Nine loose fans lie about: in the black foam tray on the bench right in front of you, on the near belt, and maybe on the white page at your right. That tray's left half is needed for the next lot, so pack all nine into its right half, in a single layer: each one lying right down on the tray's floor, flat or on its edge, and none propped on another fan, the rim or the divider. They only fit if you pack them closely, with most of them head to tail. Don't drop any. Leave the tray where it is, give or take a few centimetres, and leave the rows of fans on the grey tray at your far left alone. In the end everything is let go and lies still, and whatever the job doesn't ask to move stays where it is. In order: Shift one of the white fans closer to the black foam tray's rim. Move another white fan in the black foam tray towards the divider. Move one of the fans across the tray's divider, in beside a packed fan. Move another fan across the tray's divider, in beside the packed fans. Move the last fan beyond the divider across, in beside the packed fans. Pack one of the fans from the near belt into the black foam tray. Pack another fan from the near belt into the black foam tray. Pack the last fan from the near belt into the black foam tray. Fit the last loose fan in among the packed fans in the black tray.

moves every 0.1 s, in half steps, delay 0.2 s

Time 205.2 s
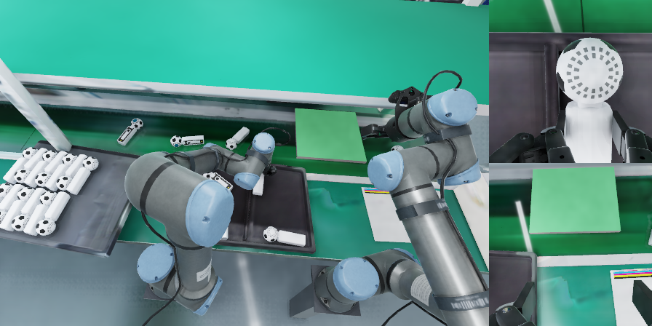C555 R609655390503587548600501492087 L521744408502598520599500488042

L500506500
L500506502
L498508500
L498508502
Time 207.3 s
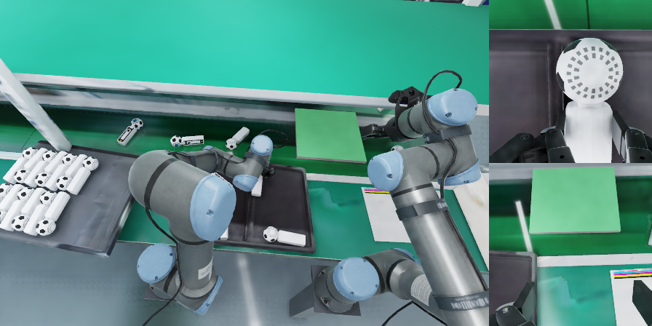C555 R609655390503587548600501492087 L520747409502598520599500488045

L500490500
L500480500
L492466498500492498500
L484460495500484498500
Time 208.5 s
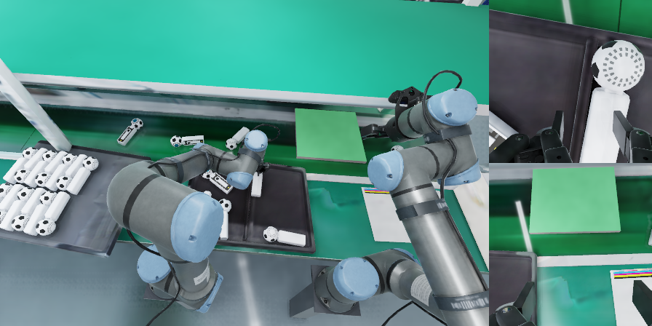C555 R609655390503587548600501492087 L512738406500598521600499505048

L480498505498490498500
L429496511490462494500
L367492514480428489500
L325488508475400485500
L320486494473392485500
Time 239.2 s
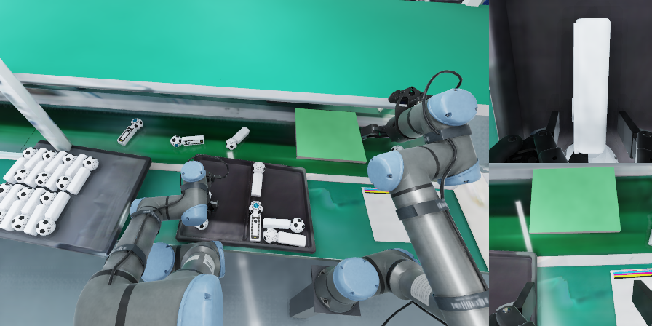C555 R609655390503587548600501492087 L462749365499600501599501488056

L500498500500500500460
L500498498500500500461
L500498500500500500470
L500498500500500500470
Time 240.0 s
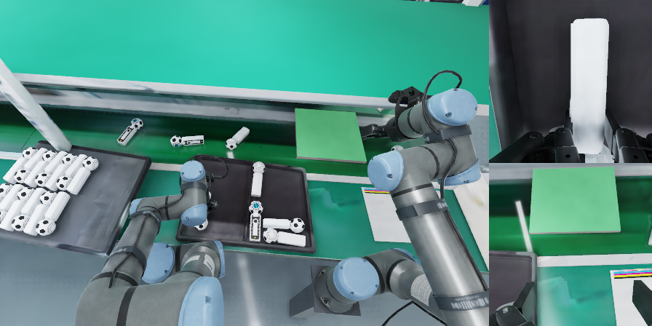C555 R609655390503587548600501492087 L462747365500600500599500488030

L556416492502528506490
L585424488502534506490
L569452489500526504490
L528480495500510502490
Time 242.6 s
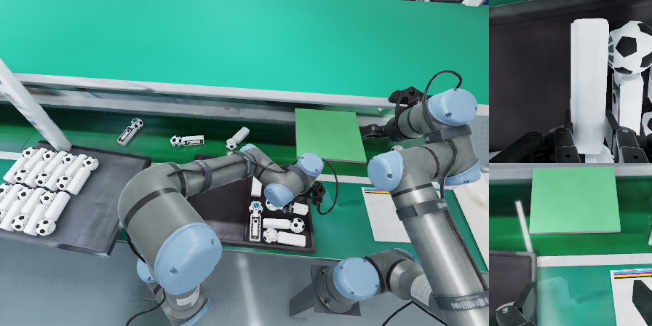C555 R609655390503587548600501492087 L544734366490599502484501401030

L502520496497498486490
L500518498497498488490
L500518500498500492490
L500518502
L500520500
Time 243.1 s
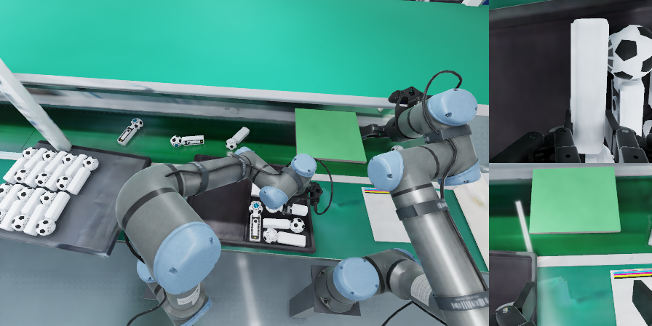C555 R609655390503587548600501492087 L545737366497600501485500401030

L500520500
L500520500
L500520500
L500512500
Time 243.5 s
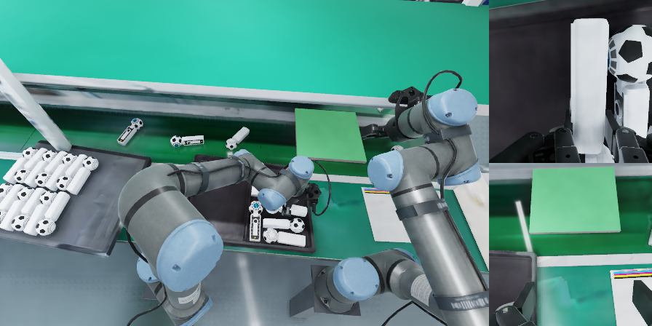C555 R609655390503587548600501492087 L545740366498600501485500401030

L500512500
L500514500
L500516500
L500510500
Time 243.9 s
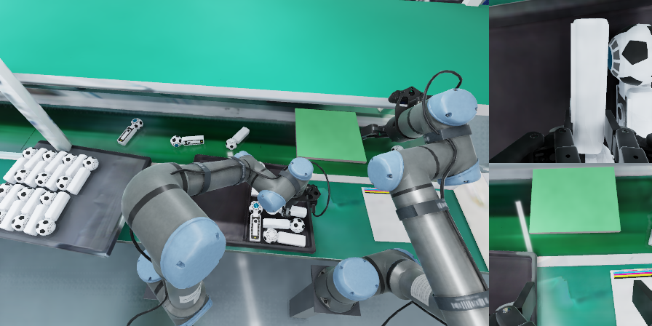C555 R609655390503587548600501492087 L545742366498600501485501401030

L500508500
L500510500
L500512500
L500510498
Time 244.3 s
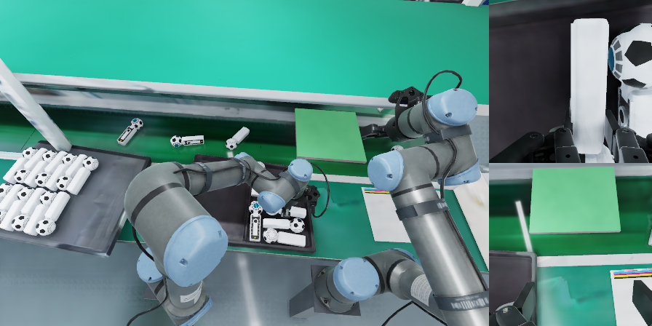C555 R609655390503587548600501492087 L545744366498600501485500401030

L498508498
L498508500
L500508500
L500508500
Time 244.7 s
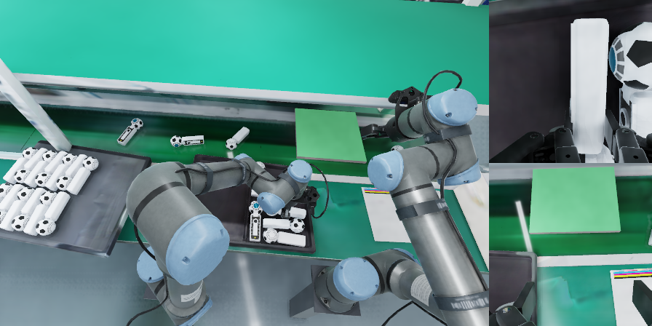C555 R609655390503587548600501492087 L545745366498600501485500401030

L500508498
L498508498
L500508498
L498508498
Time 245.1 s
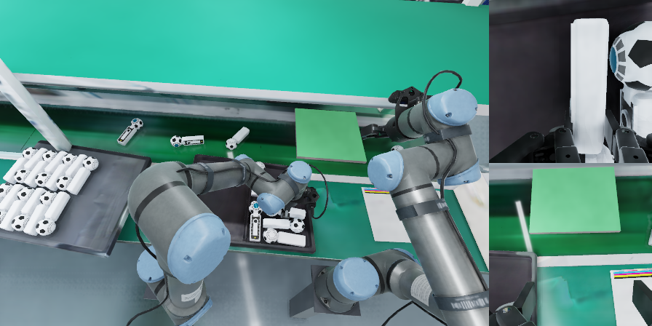C555 R609655390503587548600501492087 L545746366498600501485500401030

L500506498
L498506498
L500506498
L498506498
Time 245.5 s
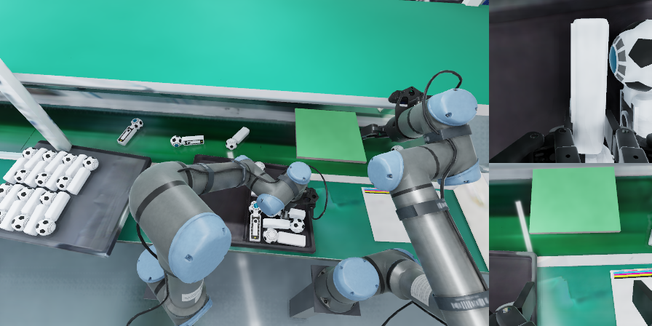C555 R609655390503587548600501492087 L544747365498600501485500401030

L498506498
L498506496
L500504498
L500504498
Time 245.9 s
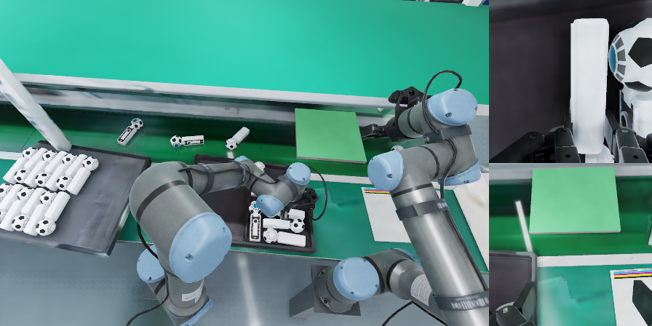C555 R609655390503587548600501492087 L544748365498600501485500401030

hold
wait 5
L500500500500500498514
L500500500500500498508
L500500500500500498508
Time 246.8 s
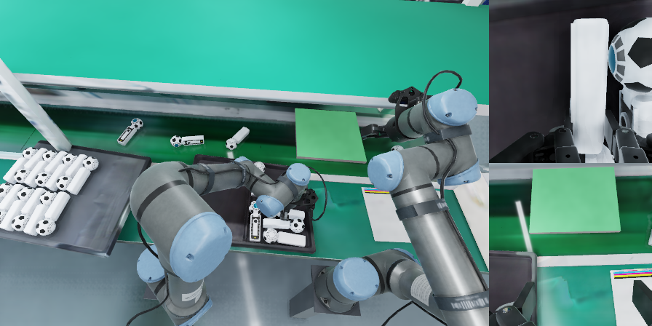C555 R609655390503587548600501492087 L544748365498600501485500401030

hold
L500482502
L500468502
L504448510500498494500
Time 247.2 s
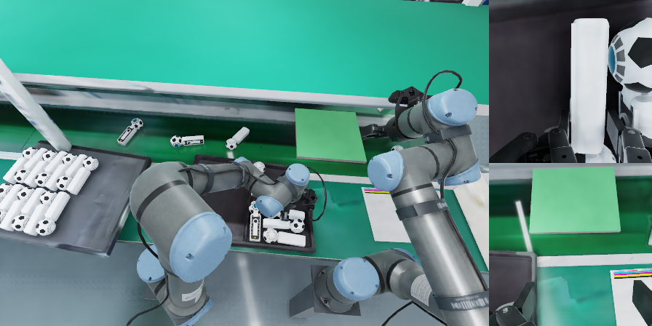C555 R609655390503587548600501492087 L544748365499600501485500401038

L505440518499496488500
L514432549497494476500
L519434573497494470500
L515458559499496478500
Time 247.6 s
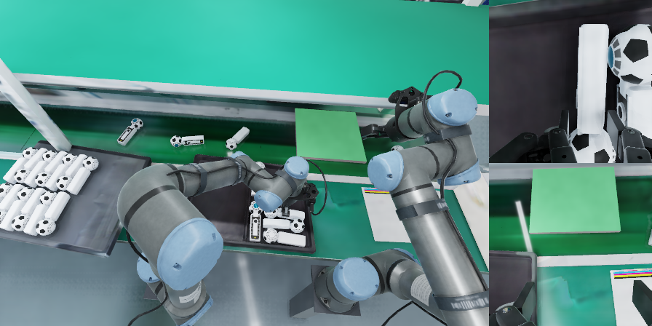C555 R609655390503587548600501492087 L545740367503600500486500401038

L507482524500498490500
hold
hold
hold
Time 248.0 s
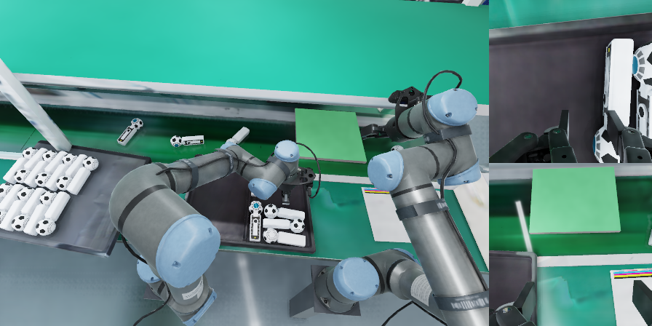C555 R609655390503587548600501492087 L547733375515599499489501401038

hold
L499500522500492498500
L490504586504474492500
L472510675509446484500
L439516756513422479500
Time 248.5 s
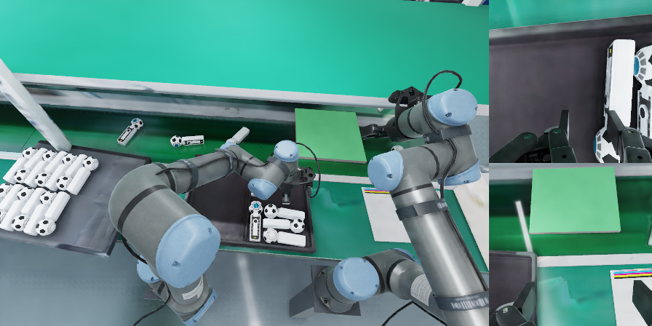C555 R609655390503587548600501492087 L547733379516599501494502400038

L397520802515406473500
L419514703511438482500
L389514699511438480500
L355512708513432479500
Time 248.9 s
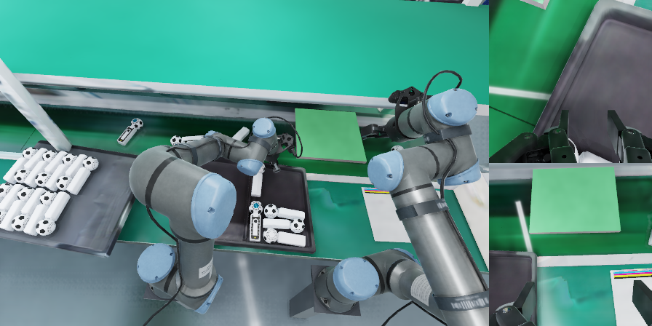C555 R609655390503587548600501492087 L535735421525595518538507408038

L366512684513438481500
L371512646513448483500
L377510621511456484500
L368512622511456486500
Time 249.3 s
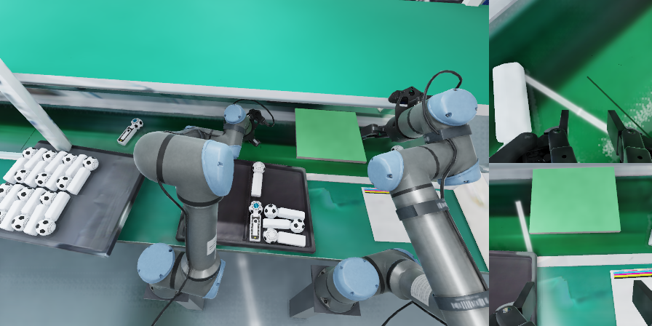C555 R609655390503587548600501492087 L512737454526590536571507430038

L440506551504480494500
L485502513
hold
hold
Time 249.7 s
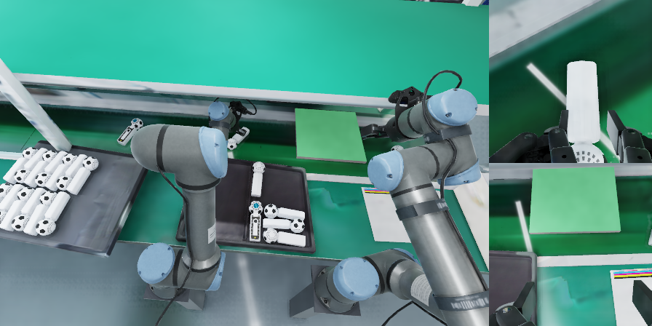C555 R609655390503587548600501492087 L496739469524586544583505445038

hold
L496512502496500500531
L494522500490500500531
L496520500492500500530
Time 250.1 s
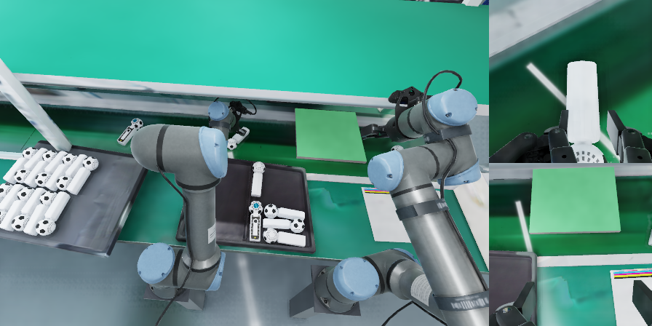C555 R609655390503587548600501492087 L496739469524587544584505445039

L496518500492500500517
L498520500492500500505
L496522500490500500500
L498520500
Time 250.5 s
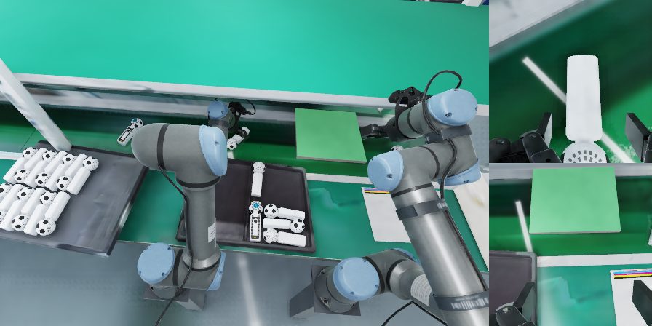C555 R609655390503587548600501492087 L495742469524589540584502445069

L498518502
L500518500
L500518498
L500516498
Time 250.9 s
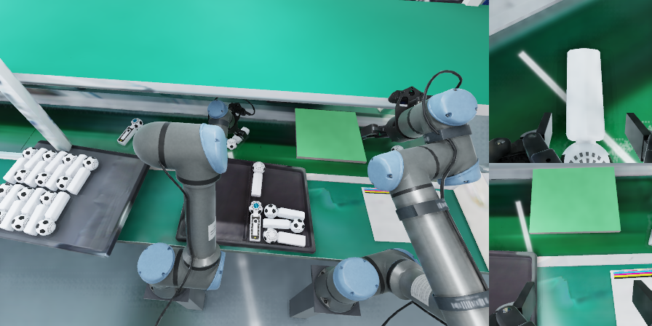C555 R609655390503587548600501492087 L495745470524590537584500445069

L500516500
L500514500
L500514498
L500512498
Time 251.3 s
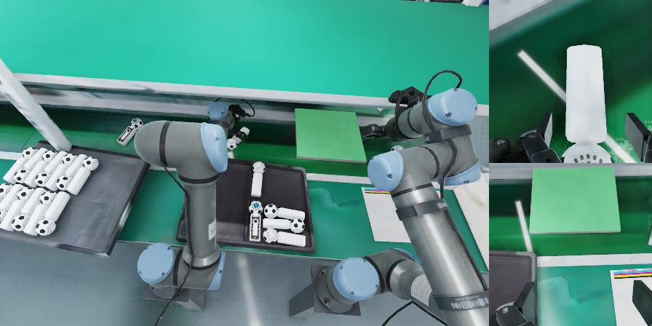C555 R609655390503587548600501492087 L495747470524590537584500445069

L500512498
L500512500
L500510498
L500510498
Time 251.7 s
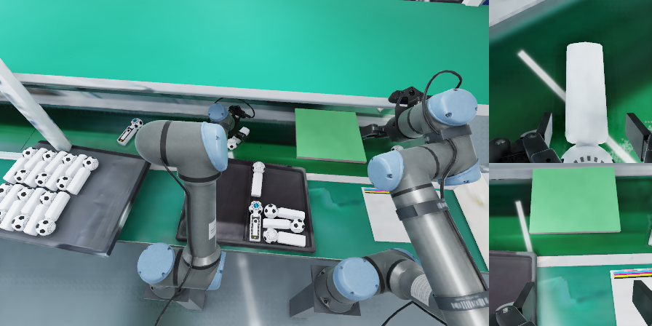C555 R609655390503587548600501492087 L495749470524590537584500445069

L500508498
L500510500
L500508500
L500510498
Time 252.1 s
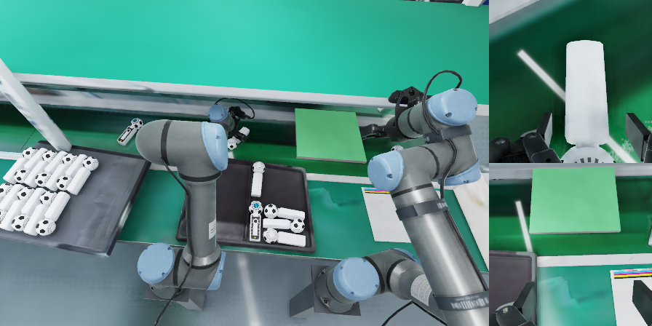C555 R609655390503587548600501492087 L495750470524590537584500445069

L500508498
L500508498
L500508500
L500508500
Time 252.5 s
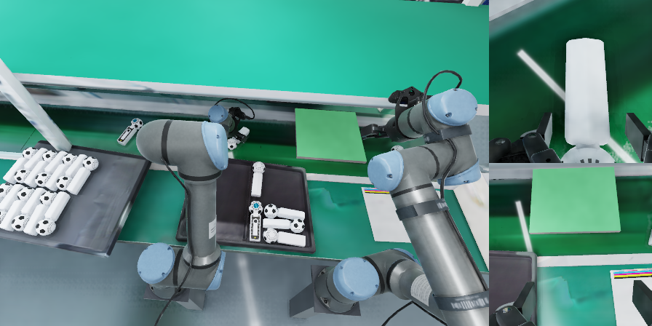C555 R609655390503587548600501492087 L495751469524590537584500445069

L500510500
L500508500
L500506498
hold
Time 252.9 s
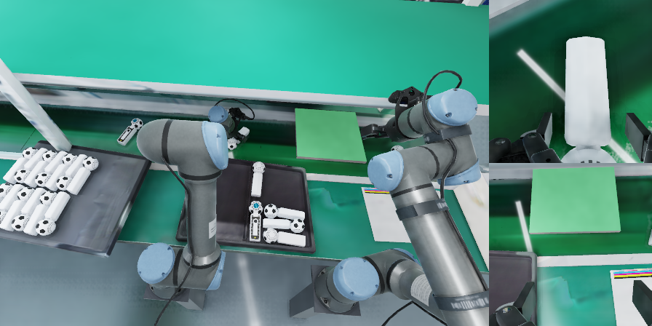C555 R609655390503587548600501492087 L495752470524590537584500445069

hold
hold
hold
L500502500500500500460
L500500500500500500460
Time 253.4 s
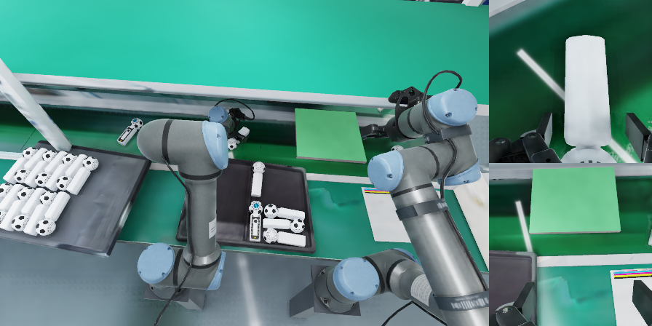C555 R609655390503587548600501492087 L495752469524590537584500445069

L500500500500500500460
L500500500500500500460
L500500500500500500460
L500500500500500500460
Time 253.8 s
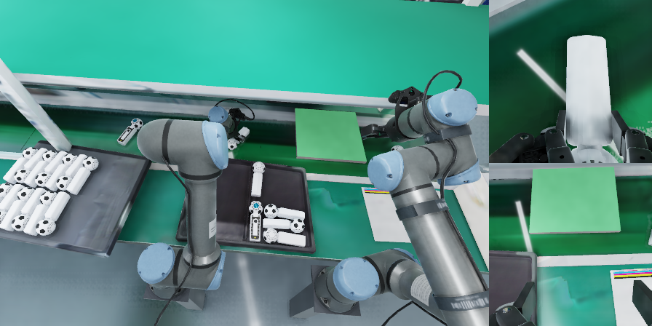C555 R609655390503587548600501492087 L495752469524590537584500445042

L500484500500500500460
L500470500
L510458502502516498490
L520460507506530498490
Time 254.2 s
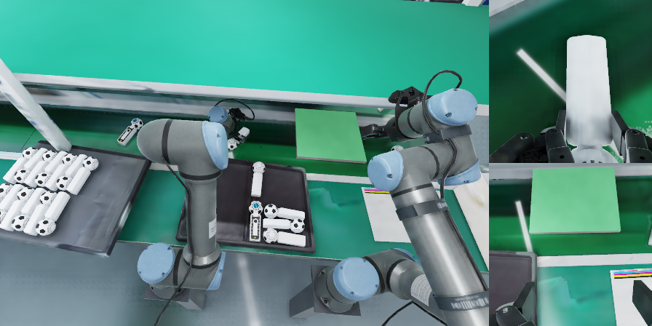C555 R609655390503587548600501492087 L495752469524590537584500445042

L534462511508542496490
L540462512508540496490
L547460514506540496490
L549460514506540496490
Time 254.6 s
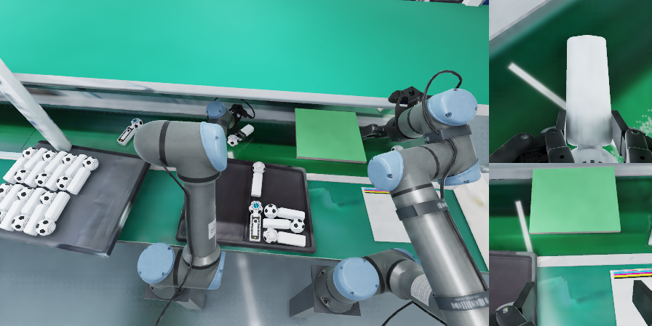C555 R609655390503587548600501492087 L499745470532588534572500431042

L536472510504526498490
L516488505502510498490
hold
hold
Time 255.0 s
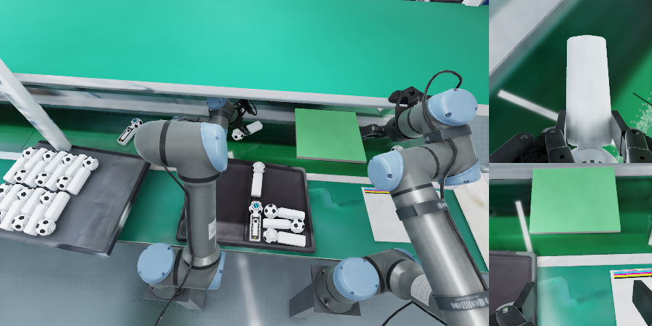C555 R609655390503587548600501492087 L506740472540587529556502417042

hold
hold
L533496473502512502490
L616486401504542504490
L707472305508578506490
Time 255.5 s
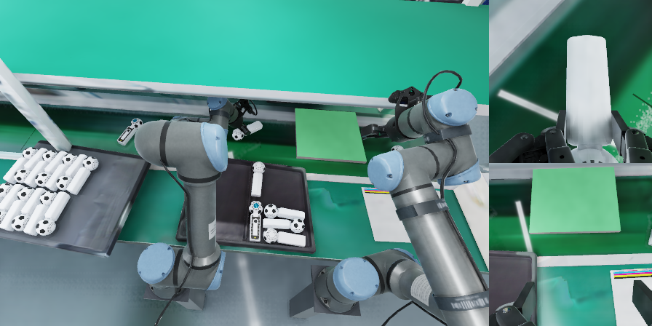C555 R609655390503587548600501492087 L507740471541587529556502417042

L659474343506562504490
L654474315508568504490
L637476306508568504490
L622478327508558502490
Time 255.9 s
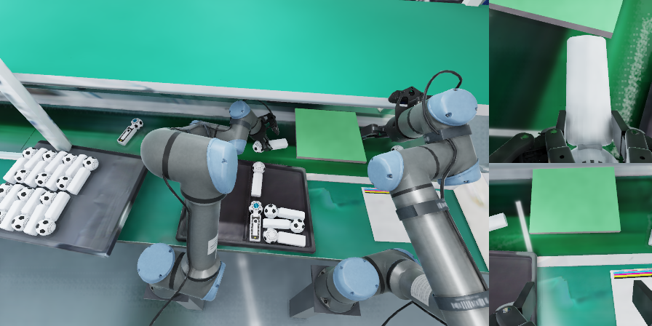C555 R609655390503587548600501492087 L534736445546587516523506403042

L560486401506532500490
L520494465502512500490
L515494473502510500490
hold
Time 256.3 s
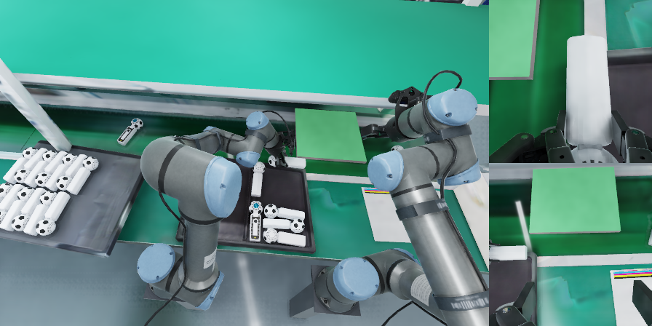C555 R609655390503587548600501492087 L552734419548587505492510401042

hold
hold
hold
L494508498496500502490
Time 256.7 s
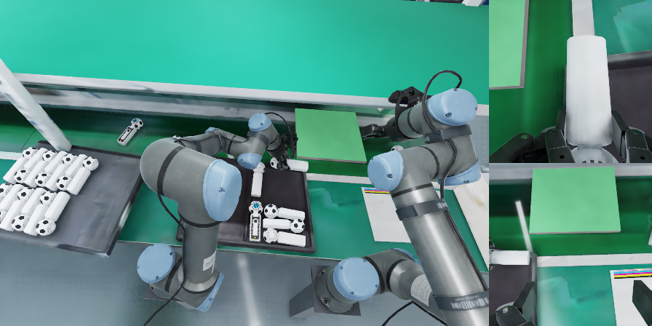C555 R609655390503587548600501492087 L553733418548587504490510401042

L488518495490500504490
L490516496492500504490
L492516498492500504490
L494518498490500504490
L494520498490500504490
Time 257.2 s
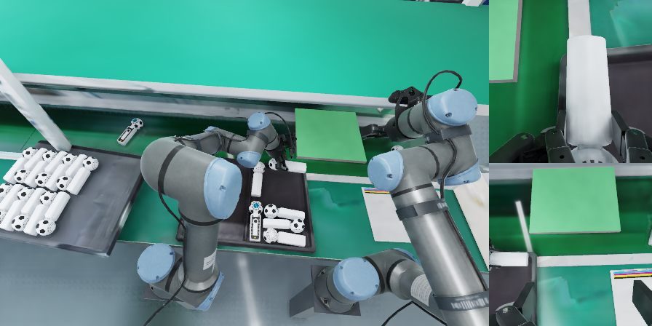C555 R609655390503587548600501492087 L551735417547588500490506401042

L496518500494500502490
L498518500
L500522500
L500516500
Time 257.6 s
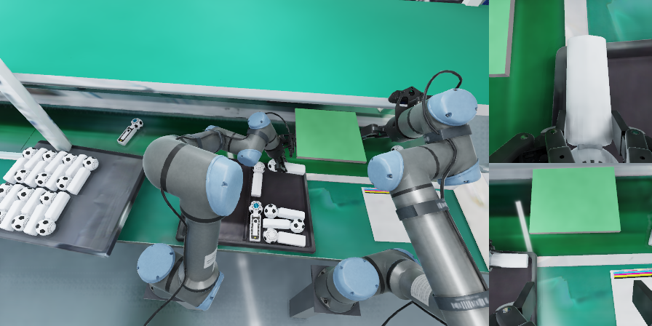C555 R609655390503587548600501492087 L550738417545589496490501401042

L500514500
L500512500
L500516500
L500512498
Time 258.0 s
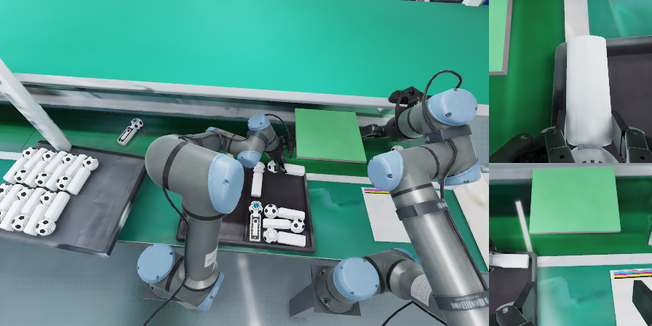C555 R609655390503587548600501492087 L550741417545589496490501401042

L500512498
L500510498
L500512500
L500508500
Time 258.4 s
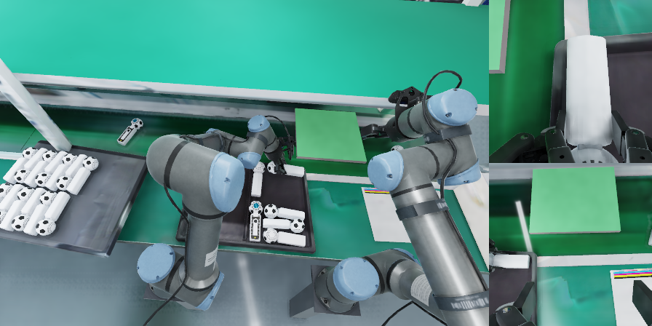C555 R609655390503587548600501492087 L550742417545589496490501401042

L500510500
L500510500
L500510500
L500508500
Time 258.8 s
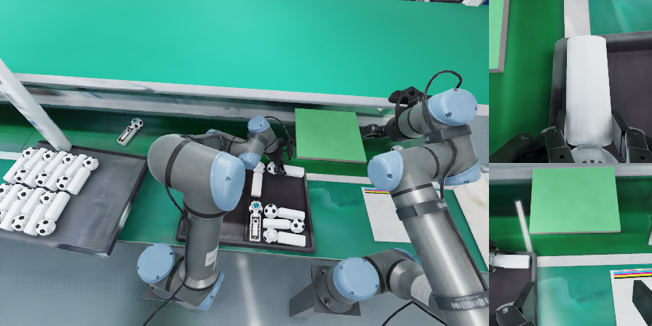C555 R609655390503587548600501492087 L550744417545589496490501401042

L500508498
L500510500
L500510500
L500508500
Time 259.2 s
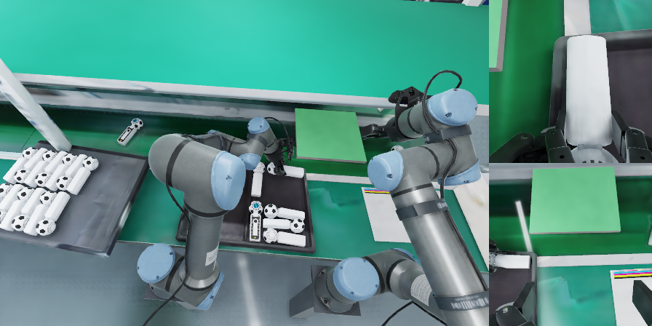C555 R609655390503587548600501492087 L550745417545589496490501401042

L500506500
L500508500
L500510502
L500510502
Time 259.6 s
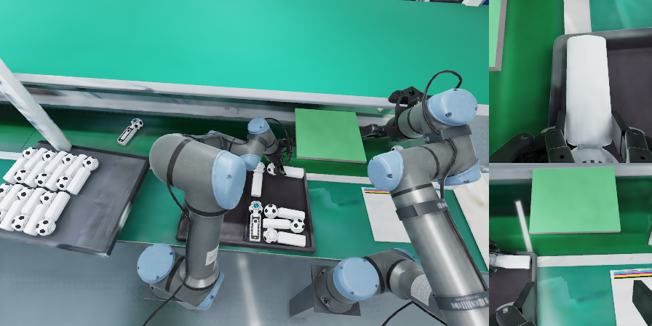C555 R609655390503587548600501492087 L550745417545589496490501401042

L500508502
L500506502
L500504500
hold
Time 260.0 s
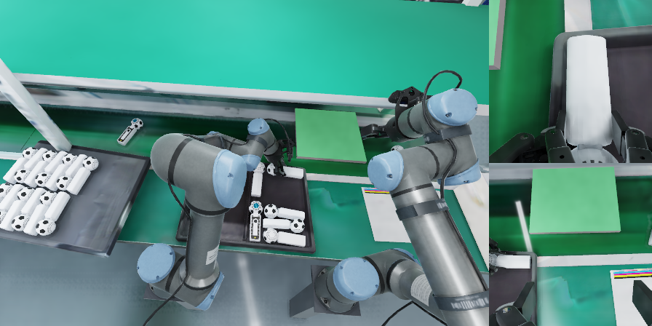C555 R609655390503587548600501492087 L550747417545589496490501401042

hold
hold
L500502500500500502514
L500502500500500502508
L500502500500500500508
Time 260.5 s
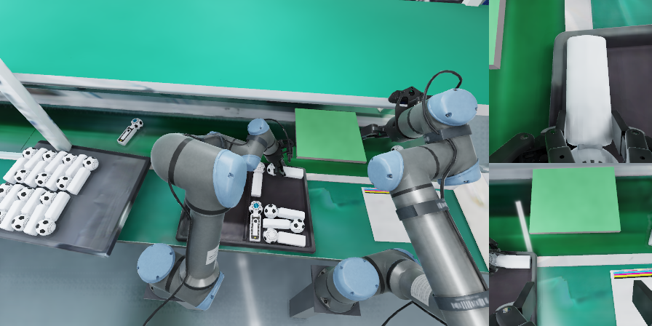C555 R609655390503587548600501492087 L550747417545589496490501401042

hold
L500482500
L498464500
L476440507503498488500
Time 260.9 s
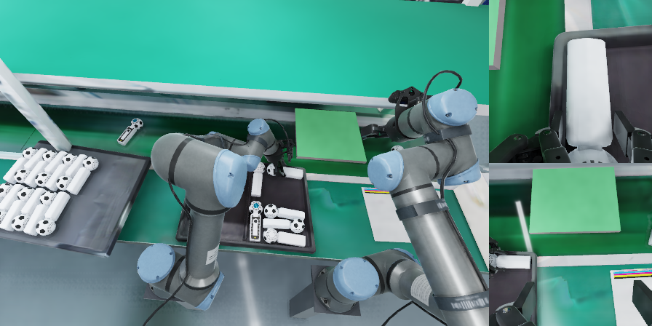C555 R609655390503587548600501492087 L551747417545589496490500401050

L451428514507496476500
L417424520509494466500
L405424524509494466500
L433452517507496478500
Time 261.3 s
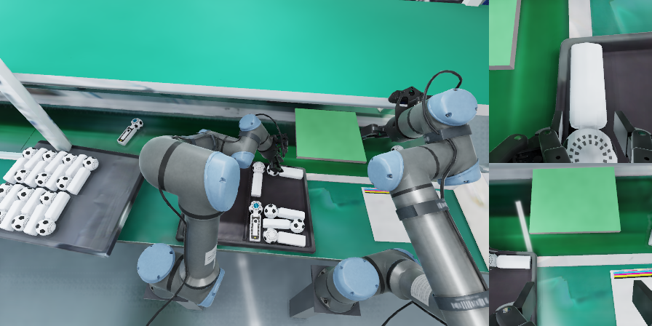C555 R609655390503587548600501492087 L545737418553585498492503400050

L472478507502498492500
hold
hold
hold
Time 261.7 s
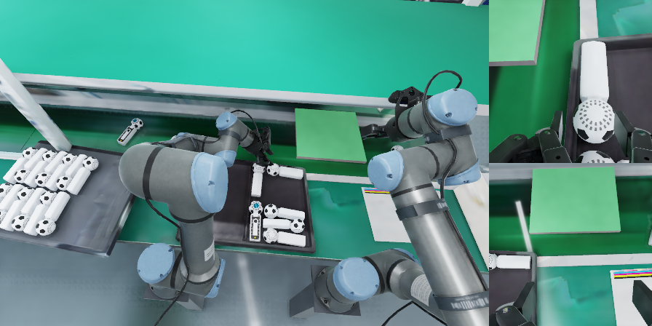C555 R609655390503587548600501492087 L535730421563578502495507400050

hold
L487498515500498500500
L449504556500488504500
L389512611498472510500
L321520660493456516500
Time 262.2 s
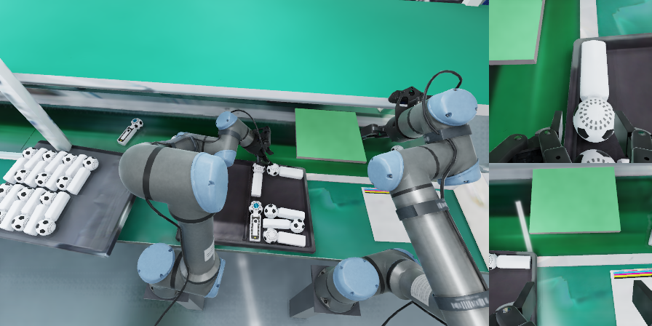C555 R609655390503587548600501492087 L533729422562578503495507400050

L256524687489444520500
L322518624493462514500
L285520619491458516500
L223524618489448518500
